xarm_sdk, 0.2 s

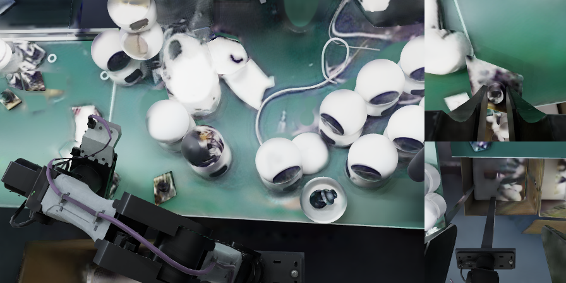R 279 -391 311, 49 -1 -87, -2 -100 0, 87. L 169 626 64, 52 -5 -85, -32 -94 -14, 19. Camera -2 215 1060, 23 19 -95, 4 -98 -18
right.set_servo_cartesian([278.9, -390.8, 310.9, -179.8, -29.0, -1.3])
right.set_gripper_position(850)
left.set_servo_cartesian([169.0, 625.6, 64.5, -170.6, -30.5, -23.6])
left.set_gripper_position(184)

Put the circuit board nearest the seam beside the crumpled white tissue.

right.set_servo_cartesian([278.7, -390.8, 310.9, -179.7, -29.0, -1.3])
left.set_servo_cartesian([168.6, 614.1, 44.2, -175.6, -31.5, -23.0])
left.set_gripper_position(0)
